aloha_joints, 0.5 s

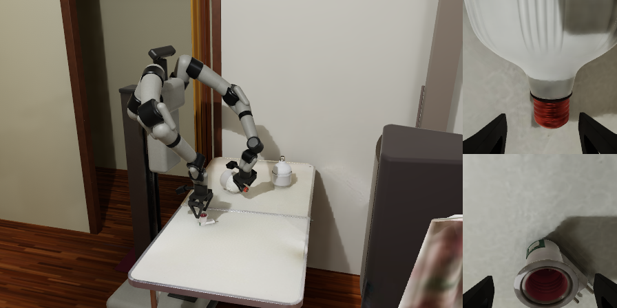R joints -59 53 -103 -104 -61 -18 -40, 242 -176 60, -2 -1 -100, -1 100 -1, 69. L joints -58 15 -92 -65 -54 -57 -61, 336 128 61, -13 40 -91, 46 84 31, 50. Camera 922 -1650 914, -32 88 -34, 94 35 0
[-1.017, 0.253, -1.607, -1.130, -0.937, -0.997, -1.058, 0.55, -1.031, 0.929, -1.806, -1.818, -1.072, -0.321, -0.696, 0.77]

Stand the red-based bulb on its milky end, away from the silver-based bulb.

[-0.993, 0.260, -1.603, -1.106, -0.970, -0.991, -1.030, 0.55, -1.005, 0.914, -1.799, -1.793, -1.088, -0.297, -0.683, 0.78]
